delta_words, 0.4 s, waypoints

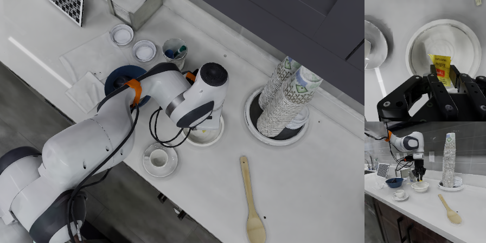R 65 1087 348, -3 100 -3, 72 4 70, 28. Camera 1192, 0 95 31, 100 0 0

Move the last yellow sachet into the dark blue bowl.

R left 143 up 13 away 61 tipaway 1 tipright 1 close 28
